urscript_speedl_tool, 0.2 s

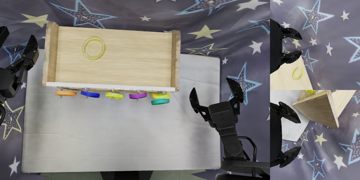R 290 564 59, 6 59 81, 85 -46 27, 102. L -276 418 160, 12 37 92, 94 26 -23, 54. Camera 852, 4 100 6, 100 -4 0

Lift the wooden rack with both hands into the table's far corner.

speedl(in_tool([-0.045, -0.149, 0.011, -0.35, 0.07, -0.59]), a=5) # right
rq_move(108) # right
speedl(in_tool([-0.207, -0.113, -0.079, 0.77, -0.07, 0.36]), a=5) # left
rq_move(124) # left
